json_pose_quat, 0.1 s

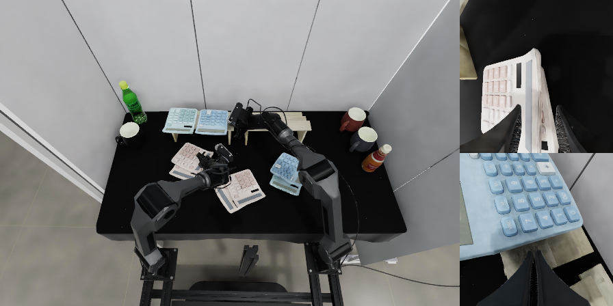R 505 16 131, 45 59 -67, 88 -42 22, 0. L 356 126 60, 58 27 -77, -48 -65 -59, 30. Camera -128 41 985, 50 -1 -87, -3 -100 -1
{"right": {"position": [0.505, 0.016, 0.131], "rotation": [0.126, -0.750, -0.521, -0.388], "gripper": 0.000}, "left": {"position": [0.356, 0.126, 0.060], "rotation": [0.244, -0.877, 0.339, -0.239], "gripper": 0.030}}

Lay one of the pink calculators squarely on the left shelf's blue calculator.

{"right": {"position": [0.502, 0.015, 0.118], "rotation": [0.127, -0.754, -0.527, -0.371]}, "left": {"position": [0.368, 0.132, 0.048], "rotation": [0.244, -0.878, 0.335, -0.240], "gripper": 0.029}}
